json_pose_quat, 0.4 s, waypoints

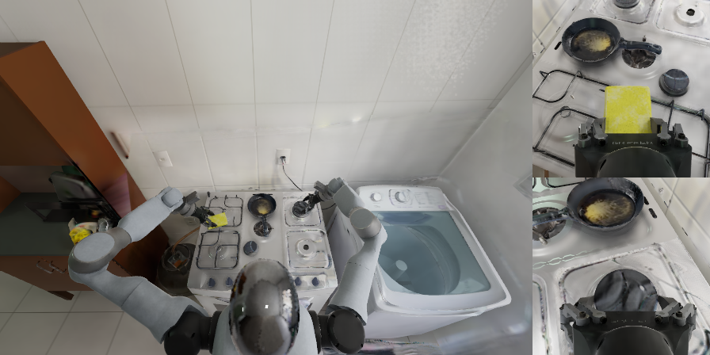R 685 -219 47, 17 54 -82, 95 -30 1, 95. L 519 262 154, 19 -50 -85, -94 -34 -1, 65. Camera -117 -5 1136, 70 0 -72, 0 -100 0
{"right": {"position": [0.685, -0.219, 0.047], "rotation": [0.173, -0.770, -0.565, -0.240], "gripper": 0.095}, "left": {"position": [0.519, 0.262, 0.154], "rotation": [0.156, 0.786, -0.553, 0.228], "gripper": 0.065}}

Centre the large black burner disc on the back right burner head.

{"right": {"position": [0.686, -0.218, 0.035], "rotation": [0.174, -0.770, -0.563, -0.242], "gripper": 0.081}, "left": {"position": [0.520, 0.262, 0.155], "rotation": [0.156, 0.787, -0.552, 0.228], "gripper": 0.060}}
